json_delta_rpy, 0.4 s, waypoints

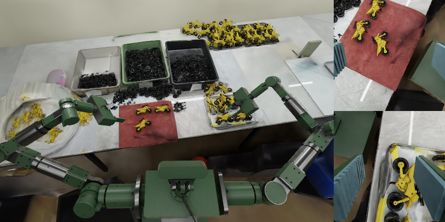R 479 -352 169, -16 54 -83, 97 26 -2, 49. L 389 299 324, 32 -49 -81, -84 -54 -1, 86. Camera -110 46 1136, 53 0 -85, -2 -100 -1

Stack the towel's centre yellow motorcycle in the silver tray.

{"right": {"position": {"x": 60.7, "y": 137.5, "z": -46.9}, "rotation": {"roll": -5.9, "pitch": 0.5, "yaw": -11.5}}, "left": {"position": {"x": -0.5, "y": 0.0, "z": -2.6}, "rotation": {"roll": 0.2, "pitch": 0.2, "yaw": -0.1}}}
